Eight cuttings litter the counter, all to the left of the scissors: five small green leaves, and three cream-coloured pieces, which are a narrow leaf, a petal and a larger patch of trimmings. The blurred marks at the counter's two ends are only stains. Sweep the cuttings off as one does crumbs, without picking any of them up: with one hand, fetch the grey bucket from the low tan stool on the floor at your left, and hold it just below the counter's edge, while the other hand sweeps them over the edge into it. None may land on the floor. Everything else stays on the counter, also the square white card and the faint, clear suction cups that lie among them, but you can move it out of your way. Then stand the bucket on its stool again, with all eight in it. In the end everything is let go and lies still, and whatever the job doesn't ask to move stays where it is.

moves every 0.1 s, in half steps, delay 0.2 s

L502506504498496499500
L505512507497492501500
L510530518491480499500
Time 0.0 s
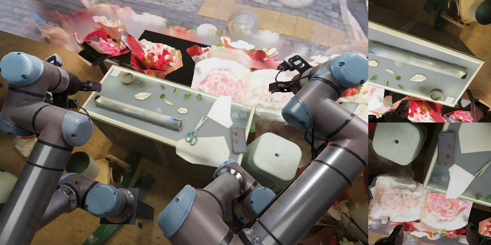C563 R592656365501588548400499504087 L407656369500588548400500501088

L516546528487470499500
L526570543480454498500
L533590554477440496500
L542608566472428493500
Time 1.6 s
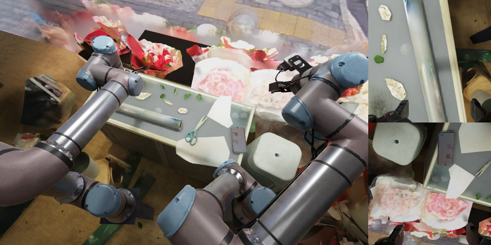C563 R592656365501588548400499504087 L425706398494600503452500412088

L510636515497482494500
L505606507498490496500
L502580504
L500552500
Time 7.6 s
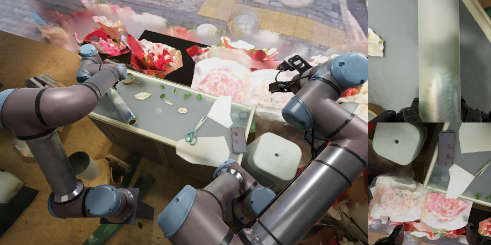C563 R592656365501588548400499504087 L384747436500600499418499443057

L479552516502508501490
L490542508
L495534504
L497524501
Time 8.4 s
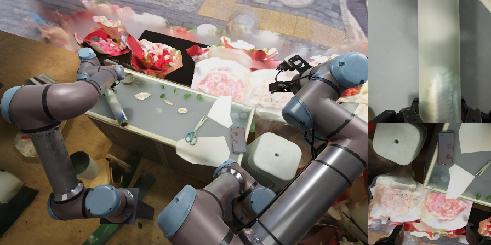C563 R592656365501588548400499504087 L378757441500600500413500450057

hold
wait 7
L499502497498500499523
L499504497498500499523
L499502497498500499523
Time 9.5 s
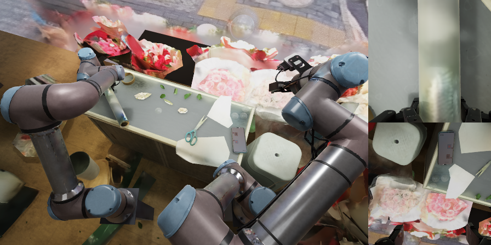C563 R592656365501588548400499504087 L378757441499600500413500450057

L499502497498500499523
L500500500500500500518
L500500500
hold
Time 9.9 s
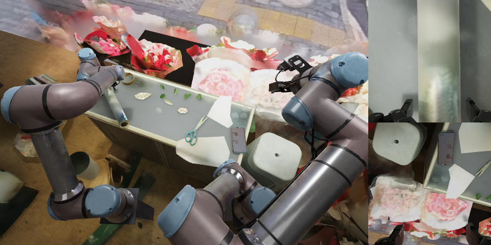C563 R592656365501588548400499504087 L378758441500600500413500450078

hold
R491502504 L500488500
R481504509497502501500 L500478500
R454508524495504501500 L500444500
R429514535491506504500 L499412502
R402518549488508505500 L497370501
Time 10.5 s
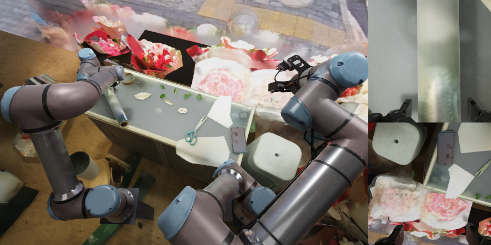C563 R591656365502588548400499505087 L378757441500600500413500450079

R382520559485510505500 L495340497
R370522563484510504500 L476338477
R363524568483512506500 L461342456
R360524569483512506500 L426380420501502498500
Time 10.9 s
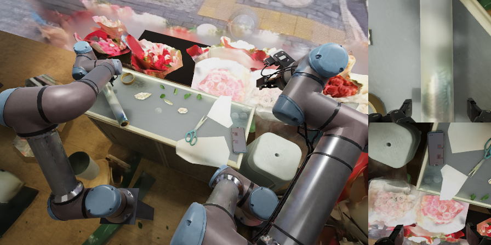C563 R580658370501590543400498508087 L378745441500600500413500450079

R357524570483512506500 L400414390501504498500
R357524570483512506500 L372452358502506497500
R355524570483512506500 L353480335502506497500
R355524570483510506500 L341498321502506497500
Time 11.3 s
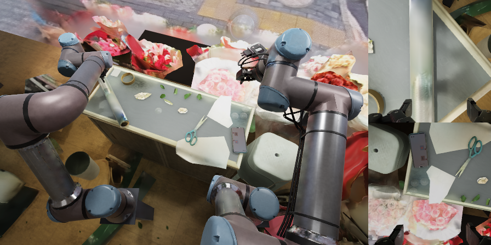C563 R564661379500593536401496513087 L370730433500600500413500451079

R355524570484510507500 L334508313504506498500
R356526569484510507500 L331512309504506498495
R356526569484510507500 L330514308504506498495
R356526569484512507500 L331516306502506497494
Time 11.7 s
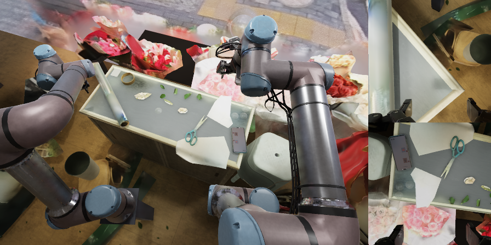C563 R547663387499596530402494517087 L351729412502600500412502453079

R356526569482512508500 L331520306502506497490
R356526569482512508500 L331532309502506497500
R354526568483510509500 L333542310502506497500
R354526568483510509500 L338566317502506497495
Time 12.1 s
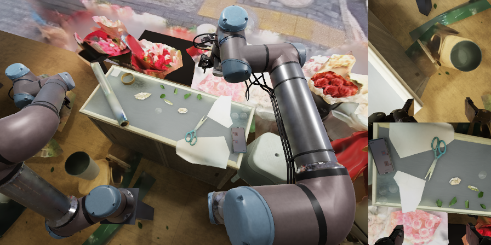C563 R530666396497597523403492522087 L330732389503600501411503455074

R354526568483510509500 L344586323502506497500
R354526568483510509500 L357620336502506497500
R354528568483510509500 L367644348502506497500
R354528568483510509500 L387672369501506498493
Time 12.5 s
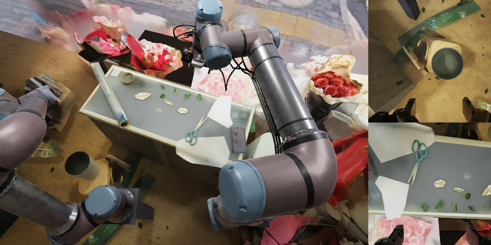C563 R510669405494599516404490528087 L308741364505600502410505457069

R356528569485510510500 L402694387501504498493
R366526563485510510500 L423714409501504498489
R378522558488508509500 L440726428501502498489
R404518546489506507500 L460734449501502498491
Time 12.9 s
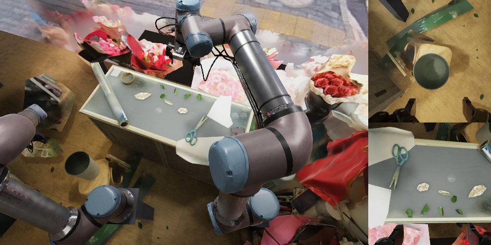C563 R495672412491599510406489532087 L295759351506600502409506459067

R427514534492504507500 L474736466500502500492
R453510521494504503500 L486724480500500500493
R472506512 L493708489500500500493
R484504507 L496676495500500500495
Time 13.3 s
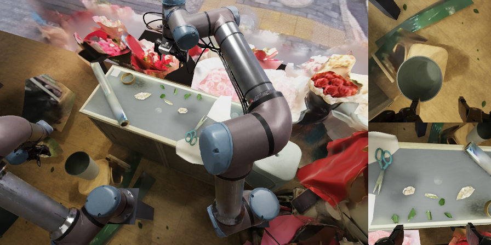C563 R483674418488599506407487535087 L290787344507600503409507460057

R492504502 L498650496
R495502501 L498612499
L497584501
L497552501
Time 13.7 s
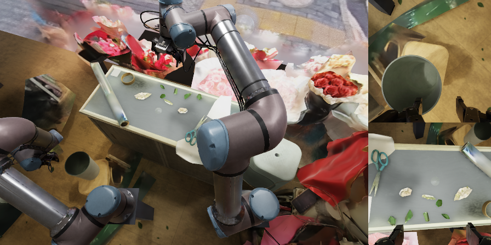C563 R480675419488599505408487536087 L289810343507600502409507460052

L497530501
L497514501
L497506501
hold
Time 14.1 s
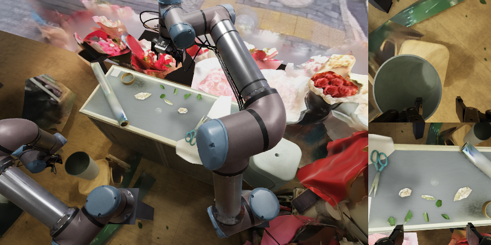C563 R480675419488599504408487536087 L289818342507600502409507460051

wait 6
R498508499 L502508501
R495518497 L502518501
R487548495499500497489 L502550501500500500492
R477574491499500497489 L502578504500500500492
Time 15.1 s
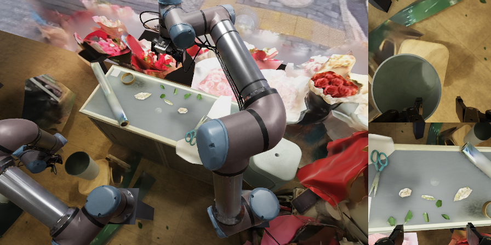C563 R480675419488599504408487536087 L289818343507600503409507460051

R465610489499500495478 L502604504500500500489
R457638486497500494478 L502620504
R452662483496500491474 L503624502500500500495
R448674481496500491478 L503622502
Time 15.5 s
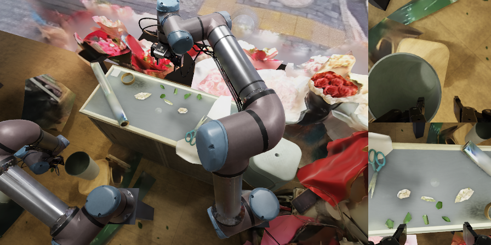C563 R477683418489599504408488536078 L289826343507600503409507460044

R445682479496500491473 L503612502
R444686481496500491477 L502604501
R442688480496500491473 L502586501
R442690480496500491477 L502568501
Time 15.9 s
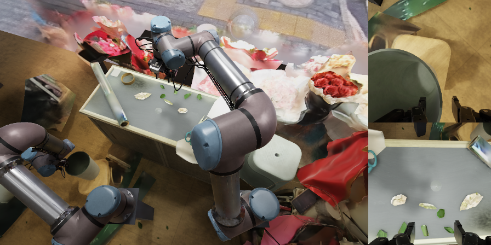C563 R471702416492600503407492536056 L289840343507600503409507460040

R445688479496500491474 L502544501500500500460
R447686480496500491479 L502526501500500500460
R453668482495500493479 L502514501500500500460
R458650485497500494484 L502510501
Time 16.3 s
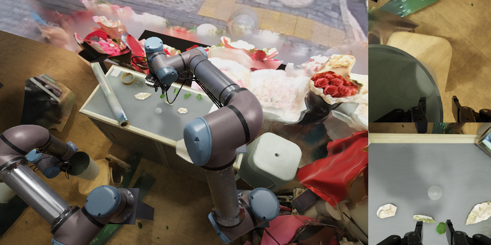C563 R464727414497600502407496536031 L289849343507600503409507460040

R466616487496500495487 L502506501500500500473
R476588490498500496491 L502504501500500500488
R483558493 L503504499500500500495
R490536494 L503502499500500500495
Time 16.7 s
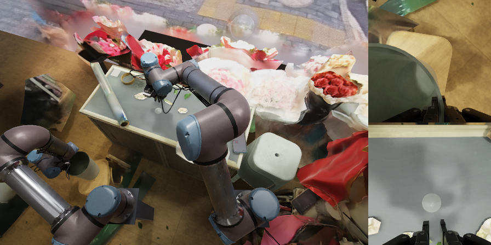C563 R459742413499600500407499536016 L289850343506600503409507460005

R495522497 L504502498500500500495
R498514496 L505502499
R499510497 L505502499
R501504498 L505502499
